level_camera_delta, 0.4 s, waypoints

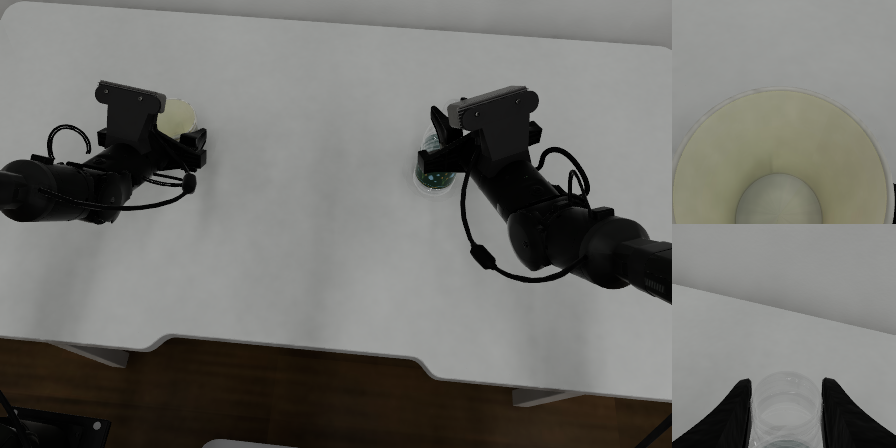R 143 527 380, -28 37 89, 96 1 30, 33. L -230 621 421, 20 59 78, 97 0 -25, 67. Camera 694, 0 92 40, 100 0 0

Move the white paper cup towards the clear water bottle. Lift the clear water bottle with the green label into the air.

R507471488507491502495 L566490497502515499495
